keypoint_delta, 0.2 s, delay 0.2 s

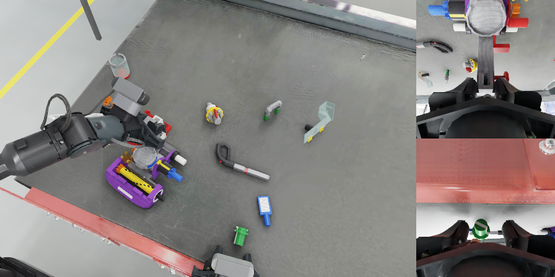R 58 735 101, 17 59 79, -97 -5 25, 47. L -136 589 377, 40 72 57, -83 1 56, 26. Camera 760, 0 87 49, 100 0 0

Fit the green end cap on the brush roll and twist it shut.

R502496510513487503505489508 L500500500521500486478500515
